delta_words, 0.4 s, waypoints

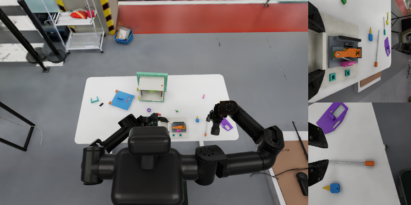R 401 1175 500, 13 97 18, -97 8 23, 24. L 102 1243 482, 86 51 1, 1 0 -100, 70. Camera 1256, -1 87 49, 100 1 0

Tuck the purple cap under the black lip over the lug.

R right 72 down 3 away 6 tipaway 3 cw 26 tipleft 1 open 1 L right 0 tipaway 0 close 41
